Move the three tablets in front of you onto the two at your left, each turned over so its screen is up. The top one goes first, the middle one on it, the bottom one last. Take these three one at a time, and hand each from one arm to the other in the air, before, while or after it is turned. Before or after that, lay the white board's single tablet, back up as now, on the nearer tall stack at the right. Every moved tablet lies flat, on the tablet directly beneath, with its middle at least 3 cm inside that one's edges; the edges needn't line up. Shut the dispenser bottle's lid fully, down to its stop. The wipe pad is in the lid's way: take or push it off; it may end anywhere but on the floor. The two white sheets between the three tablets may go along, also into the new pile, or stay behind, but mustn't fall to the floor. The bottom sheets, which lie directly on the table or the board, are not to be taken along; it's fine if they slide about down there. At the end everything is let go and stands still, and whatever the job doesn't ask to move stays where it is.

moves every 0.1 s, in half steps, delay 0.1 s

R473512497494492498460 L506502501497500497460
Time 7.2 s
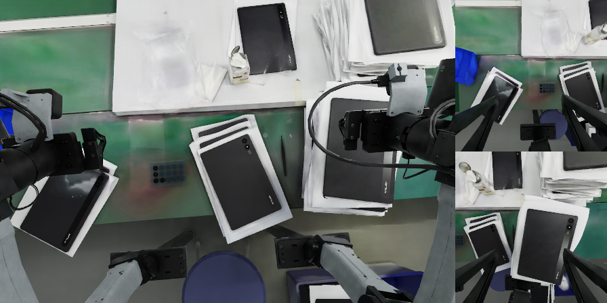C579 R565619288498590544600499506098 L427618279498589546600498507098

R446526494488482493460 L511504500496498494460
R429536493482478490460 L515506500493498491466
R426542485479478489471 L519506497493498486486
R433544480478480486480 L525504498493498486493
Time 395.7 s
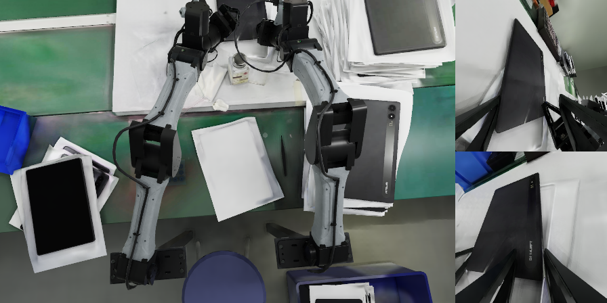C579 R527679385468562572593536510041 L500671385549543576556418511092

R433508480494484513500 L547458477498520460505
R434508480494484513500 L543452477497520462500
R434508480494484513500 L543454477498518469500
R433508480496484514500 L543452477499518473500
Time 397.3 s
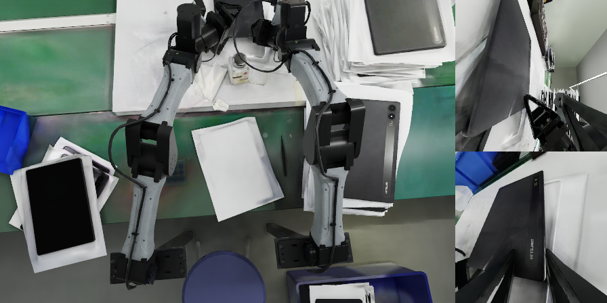C579 R523678384463560570590542511045 L504669383567532567531406514097

R458510486498488506500 L504434506518502493500
R460510487498490506500 L502432510520500494500
R460510487498490506500 L500432509519500495500
R460510487498490506500 L500432509519500495500
R460510487498490506500 L502432510519500495500
R462510488498490506500 L500434509519500495500
R462510488498490506500 L500432511519500495500
R460510487498490506500 L502432510519500495500
R460510487498490506500 L500432509519500495500
R462510488498490506500 L500432509519500495500
R460510487498490506500 L500434511519500495500
R460510487498490506500 L500432511519500495500
R460510487498490506500 L500432511519500495500
R462510488498490506500 L500432509519500495500
R460510487498490506500 L500432509519500495500
R460510487498490506500 L500432511519500495500
R460510487498490506500 L500432509519500495500
R462510488498490506500 L500432511519500495500
R460510487498490506500 L500434511519500495500
R462510488498490506500 L500432511519500495500
R460510487498490506500 L498438510520500494480
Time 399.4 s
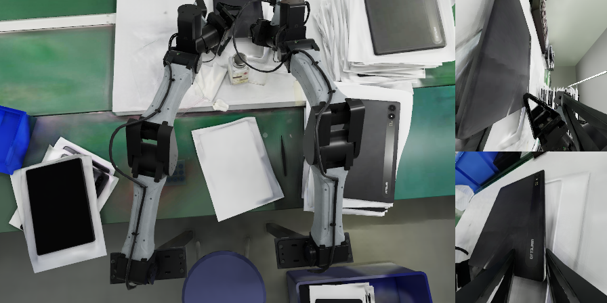C579 R523678384462560570590543511045 L505669382567532567530406515097

R462510488498490506500 L495444511520498494480
R462510488498488504500 L493446512523498492470
R462510488499488502500 L492442514523498492480
R464510489499490502500 L489440515526498491470
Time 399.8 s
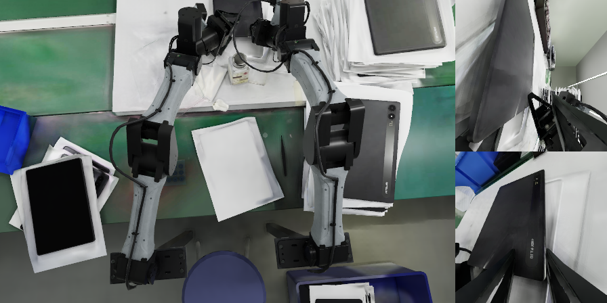C579 R522678384462560570589544511046 L504672382567533566530406517064

R464510489499490502500 L488436517527498492480
R464510489499488502500 L490430518529498493489
R464510487500488500500 L489426519529498493480
R464512487500488500500 L487432520529496493480
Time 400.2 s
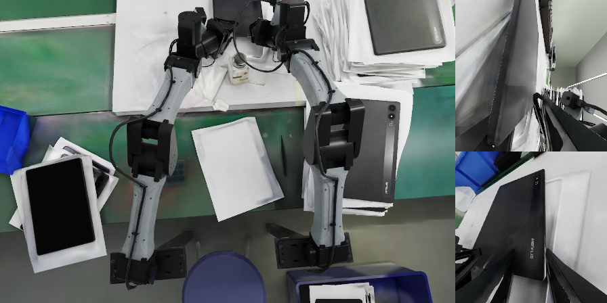C579 R522678384461560570589545511046 L504675381568533566529406518035

R466512488500488500500 L489428519529496493489
R466512488500490500500 L489424521532496492480
R466512488498490499500 L487432520529496493480
R468512488499490497500 L486440518526496496492
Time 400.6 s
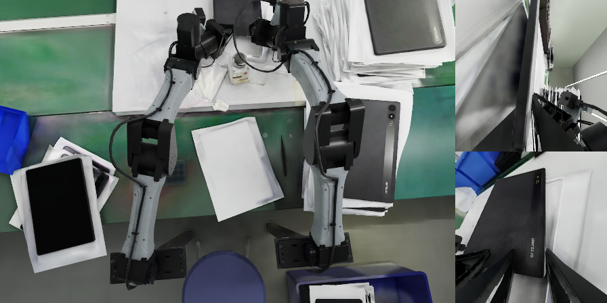C579 R522678384460559571588546511046 L504674382568528567527405513007

R468520484495490496500 L486458512513496495500
R469520482495490496500 L486456512513496495500
R469520482495490496500 L486456512513496495500
R470520483495490496500 L486456512513496495496
R469520482495490496500 L486456512513496495496
R469520482494490498500 L486456512513496495496
R470520483495490496500 L486456512513496495496
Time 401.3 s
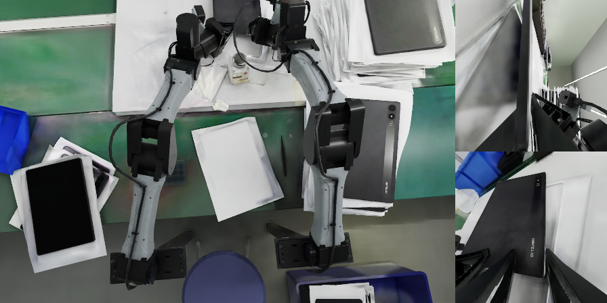C579 R521677385460558571588546512046 L503673383569526568527404510006

R470520485495490496500 L486456512512496497496
R470520485494490498500 L488456512511496496496
R470520485494490498500 L489458510510496498496
R470520485494490498500 L489458510510496498496
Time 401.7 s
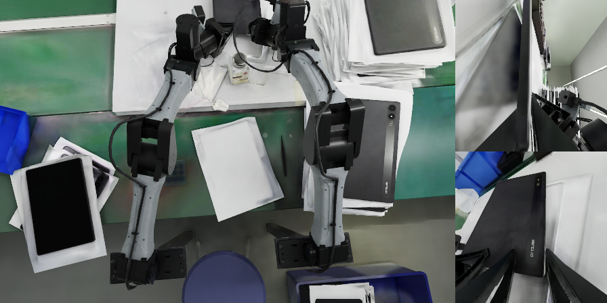C579 R521677385460558571588546512046 L503673383569526568526404509005

R470520485494490498500 L489458510510496498496
R494502489495490496500 L489456510511496496496
R518484493494490498500 L489458510510496498496
R520484494496490498500 L489458510510496498496
R540468498499492497500 L482460512510494498496
R560450507 L473462512509494500496
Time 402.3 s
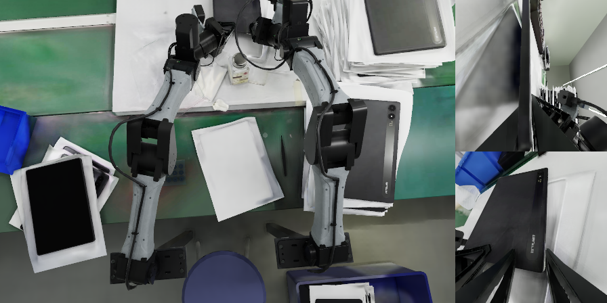C579 R522676383456560567587548515046 L504672383569524568525404509005

R561448511504500495500 L473462512509494500496
R567426512508504492500 L467462512508494501496
R575402513513506490500 L465462511510496502496
R567400516517506490500 L463460510510496502496
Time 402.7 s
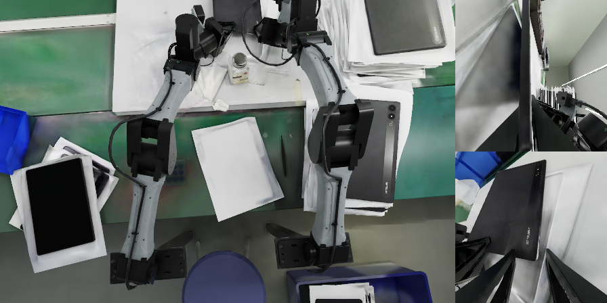C579 R525676380454565561586549514046 L504672383570524568524403509005

R570376510522508484500 L463456510510496502496
R570354504527510479500 L465454511509494500496
R560352508530510480500 L467454512509494500496
R554356517533510484500 L468454512511494500496
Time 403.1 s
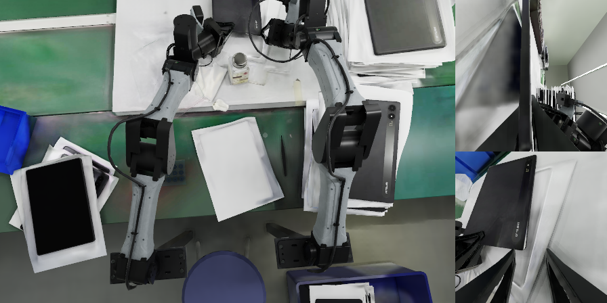C579 R530674378456569558588546512046 L503672383570523567523403509005

R553372519531512485500 L468452512510494502496
R566380504526516474500 L468450512511494500496
R578372490527520464500 L467446512512494498496
R572370494528520466500 L467446512511494500496
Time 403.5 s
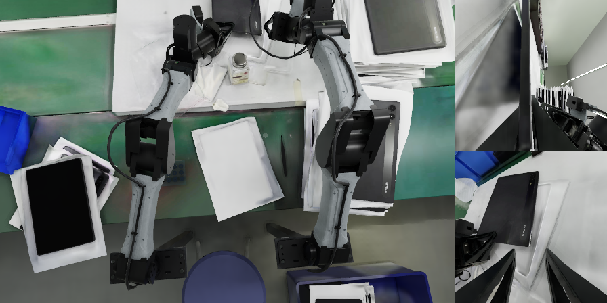C579 R532667376460570560590541512046 L503672383571522567522403509005

R561370509533516475500 L468446512511494500496
R555380515531514479500 L468446512513494501496
R563384501529516469500 L467442512512494498496
R570376489527520462500 L467440512512494498496
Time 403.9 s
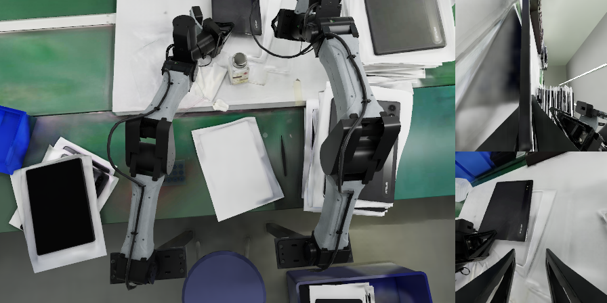C579 R536660374469571563594532510046 L502672382571522567521403510005

R565372491530518467500 L467440512513494499496
R563360497531518468500 L467438512513494499496
R558368497531516470500 L467436512513494499496
R555382493527516468500 L467436512513494499496
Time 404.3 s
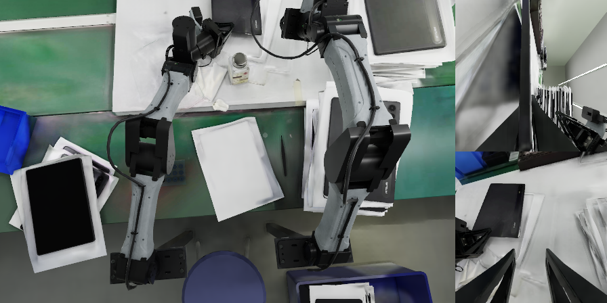C579 R541654370479573565598521507046 L502672382571521567519402510005

R553386493526516470500 L467434512513494499496
R551388494527516473500 L467434512515494500496
R550392495527514477500 L467434512514494502496
R547394496527514479500 L467434512514494502496
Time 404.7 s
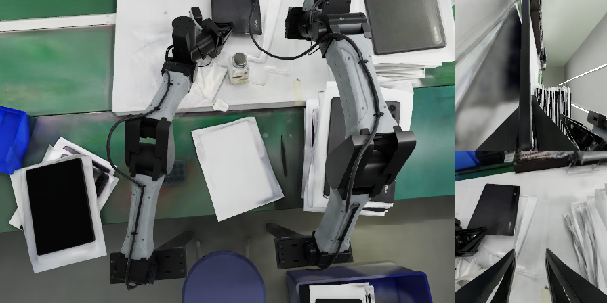C579 R544650368488574566599511505046 L502672382571521567518402511005

R546396500527514479500 L466434514514494502496
R544396499526514481500 L466432514515494500496
R540398502527512483500 L466432514515494500496
R538400503526510485500 L464430513515494500496
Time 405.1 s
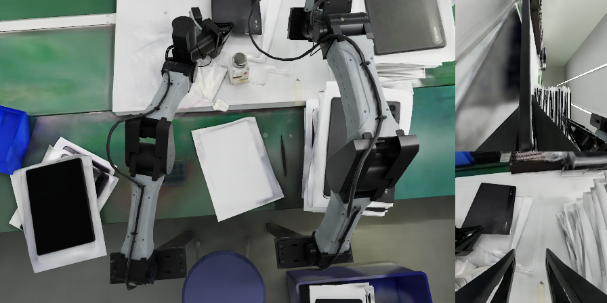C579 R545648366494575566600505504046 L502672382571520567517402511005

R536402507527510488500 L464426513516494498496
R534406506526510490500 L464426513518494499496
R534406508526510490500 L464428513518494499496
R532406507526510490500 L464428513519494502496
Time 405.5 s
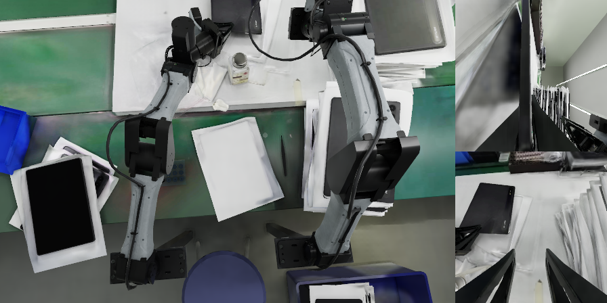C579 R546648366494575566600504504046 L502672382572520567516402512005

R532406507528510490500 L464428513519494502496
R531406509527510492500 L466428514519494502496
R531404509527508492500 L466428514519494502496
R531400514528508490500 L466428514519494502496
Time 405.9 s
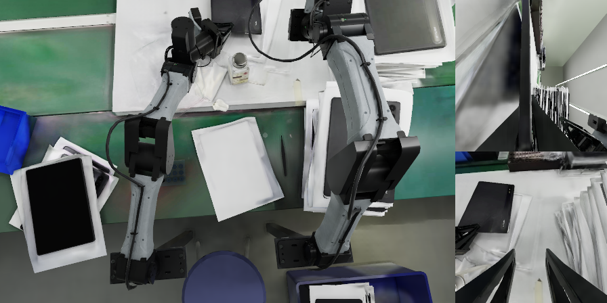C579 R546648365495575566600504503046 L502672382572520567516402512005

R531400514530510491500 L466428514519494502496
R531400514529510493500 L466428514519494502496
R531400514529510493500 L466428514519494502496
R531400514529510493500 L468430514519494502496
R531400514529510493500 L474432515519494502496
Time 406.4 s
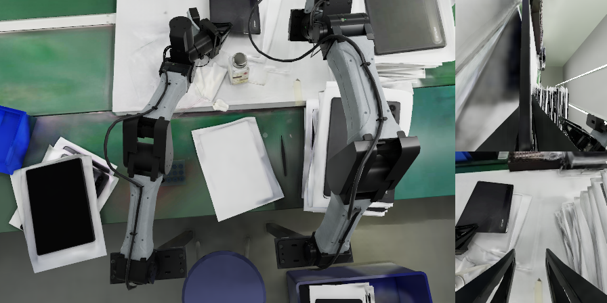C579 R546648365495575566600504504046 L500672382571520567515402513005

R531400514529510493500 L489436510519496502496
R529406513527508492500 L504442506518498503496
R523422512524506495500 L514452502516500503496
R512450512515504496500 L517460501516502503496
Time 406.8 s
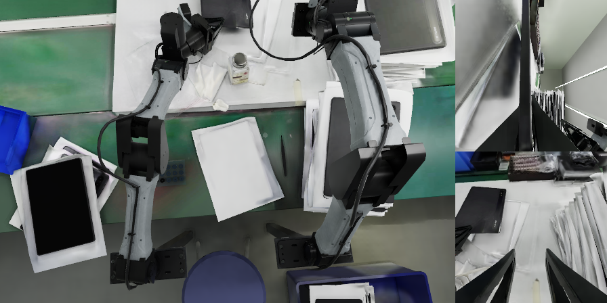C579 R547640365498570571600501502046 L495668384569519570515402512005

R510478511508502497500 L520464500514502502496
R509492508 L520462500514502502496
R508498508 L520464500514502502496
R508500508 L520464500514502502496
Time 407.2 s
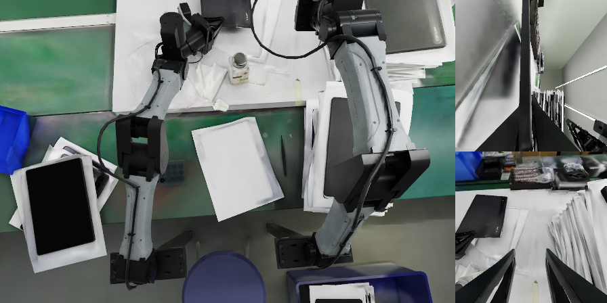C579 R548636366499567574600500501046 L495668384569519570515402512005

R508500508 L520462500514502502496
R508500508 L520464500514502502496
R508500508 L520464500514502502496
R508500508 L520464500514502502496
R508500508 L520462500514502502496
R518484484503504499500 L518452499514502502496
R526468459 L510442498514500502496
R534454436500506500500 L508432497514500502496
R530452445 L508436497513500501496
R529452443500506500500 L508432497514500497496
R529470434494504499500 L506434496512500497496
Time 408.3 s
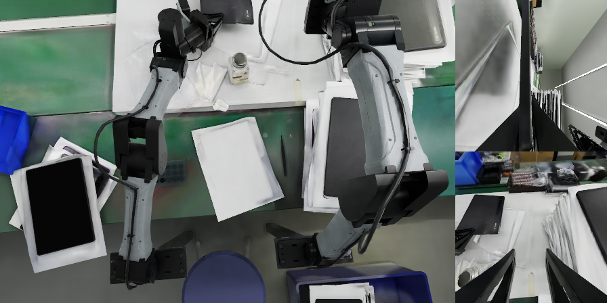C579 R552627359501565576600500499046 L495663384569517570515402509005

R532486420487506499500 L505434493509500493496
R528494436487504499500 L507442494509502493496
R532476420489506500500 L506424492509502489496
R538466403489506500500 L503404488509502484496
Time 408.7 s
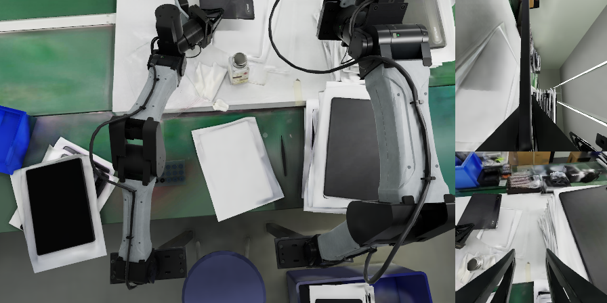C579 R556620350503565576600500496046 L495658383569516571513401509005

R548456379487508501500 L500386480511502481496
R550444369488508502500 L498372475513504480496
R542454383488506502500 L499378467514506482496
R531474398484504502500 L501390461515508485496
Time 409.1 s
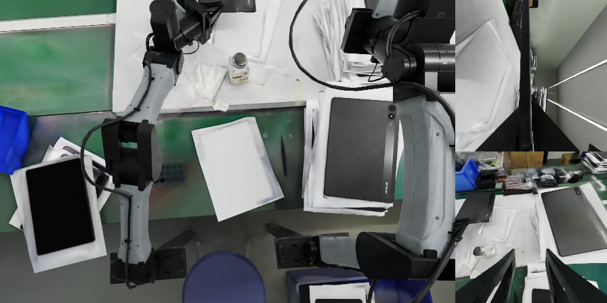C579 R564608334508564576600499491046 L494647380570512570507401510005

R523490412481502503500 L504410456514510488496
R514504438483498504500 L508436466512510492496
R513494436488500503500 L512448462511512494496
R513482429490500502500 L514452454509514495496
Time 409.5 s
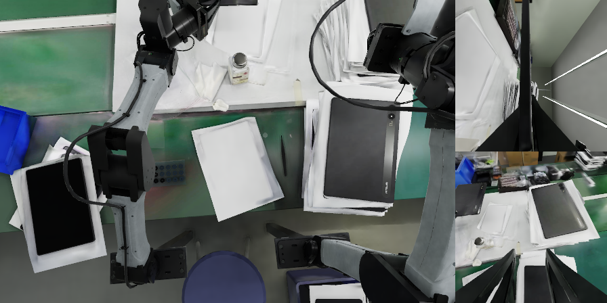C579 R569603322510567574599499488046 L494636374573507568502400507005

R515470419492500503500 L515452441508514497496
R512474433495500502500 L512448453511512496496
R509476430495500502500 L519444447515514496496
R508484427494500504500 L525446441515514496496
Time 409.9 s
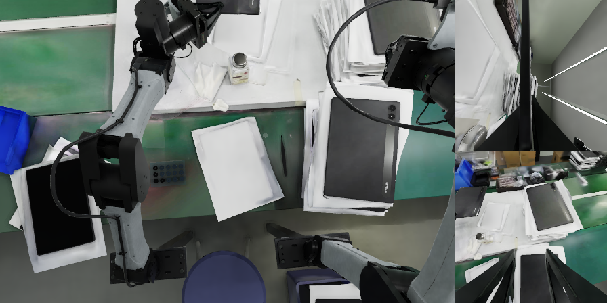C579 R572595310512566574599498485046 L495633366577507564502400509005

R513482420494502504500 L531454428512516497496
R508486436494500504500 L531462444512514497496
R504482434494500504500 L539466441512514497496
R503484432494500504500 L549472432512516497496
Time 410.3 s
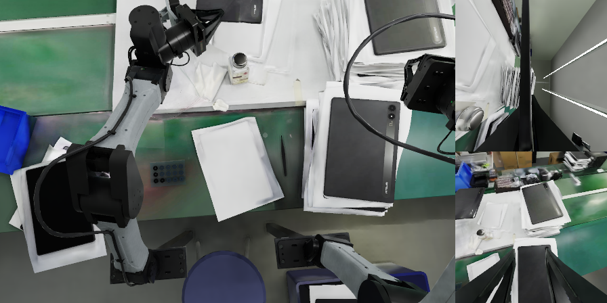C579 R575590301515565574598498483046 L496630358579506560502400508005

R507484423493502506500 L554480416510516498496
R504492436493500506500 L548478434510516498496
R502486435494498504500 L548474436511514496496
R501488433493498506500 L544474434512514497496
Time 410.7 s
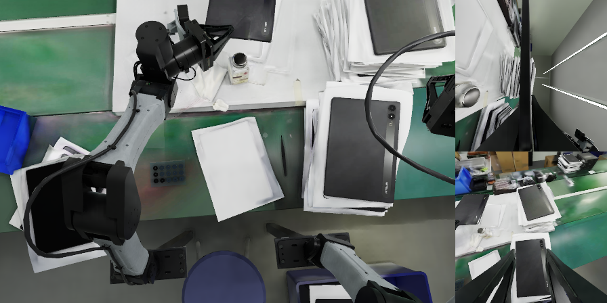C579 R578584289517563575598498479046 L503629345584506554502400508005

R507486424493500506500 L545480421510514498496
R500494439493498506500 L540482439510512498496
R490508463491494507500 L544480438511514496496
R483520488490490509500 L546484433511514496496
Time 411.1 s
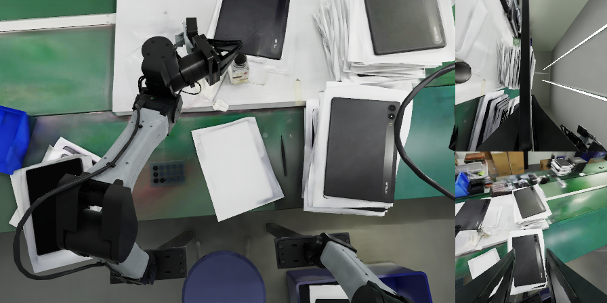C579 R581579280521562576597497475046 L507628336586506550502400507005

R488526502490492509500 L547490422508514497496
R491524505490494509500 L540488439508512497496
R495522507491496507500 L541486439508512497496
R495522507491496507500 L542486438508510497496
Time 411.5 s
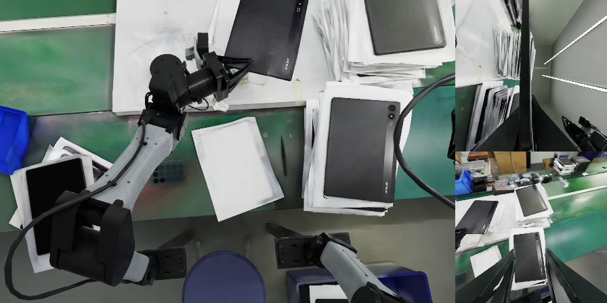C579 R579579278519563575597498478046 L513627323590505544502400506005

R496520509492496508500 L545492426508512497496
R497520507492496508500 L537492444506510496496
R496518509492496508500 L542494444508510497496
R496518509492496508500 L544496443508508497496
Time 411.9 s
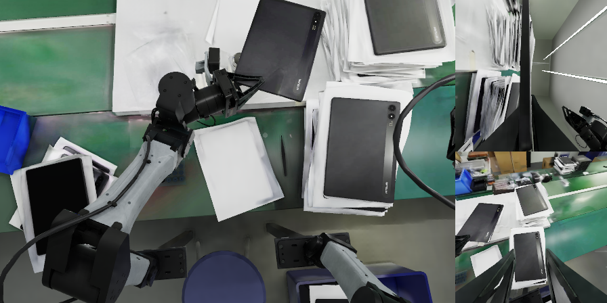C579 R579579278519563575597498478046 L518627313592504539502400505005

R497518507492498508500 L546500435506508496496
R498518510492498508500 L555504432508508497496
R498520510492498508500 L564506434509510495496
R498520510492498508500 L556506450509506495496
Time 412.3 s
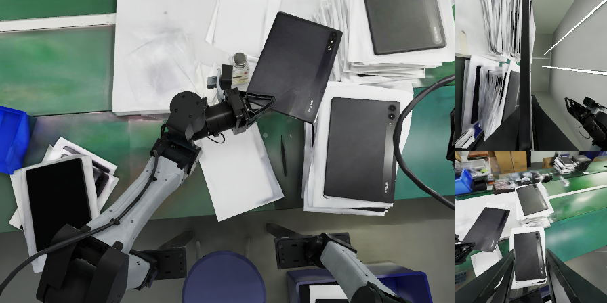C579 R579579278519563575598498478046 L524628301594504533503400504005

R498520510492498508500 L556508457511504494496
R500520511492498508500 L557510459512502492496
R500520511493498506500 L549506467512500492496
R498518510493498506500 L555508463512502492496
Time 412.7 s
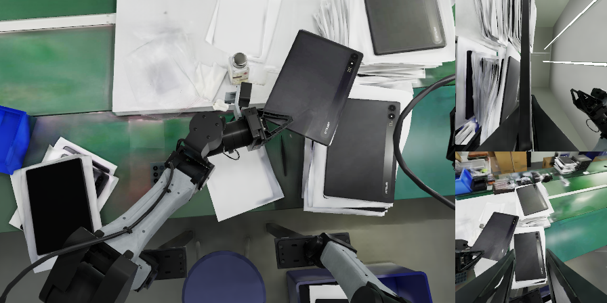C579 R579579278518563575598498478046 L532630292596503528502400502005

R499518508493498506500 L561514459512502492496
R499514506495498507500 L554516467509500493496
R499514506495498507500 L559526464509502493496
R499514508493498506500 L563534464509502495496
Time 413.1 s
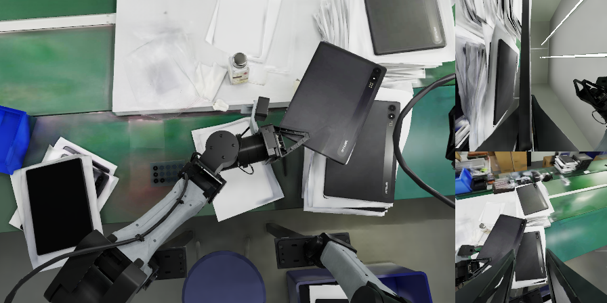C579 R579580278518564575598498478046 L540629283597499523499400498005

R499514508493498506500 L555538474508498497496
R499514508494498504500 L558542466507500499496
R499514506496498505500 L557538468508500497496
R498512504496498505500 L556534472509498495496
